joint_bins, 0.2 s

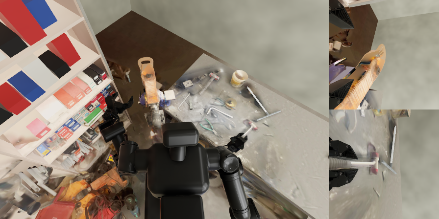R joints 55 -16 -14 -131 -36 -4 -46, 240 -513 23, 61 -72 -35, -76 -65 0, 20. L joints -3 7 28 -147 -9 69 -54, 480 322 220, 92 -29 -28, -30 -96 1, 103. Camera -158 48 1218, 46 1 -89, 0 -100 -1

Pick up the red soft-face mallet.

136 125 121 111 120 138 122 0 128 128 128 128 128 128 128 255
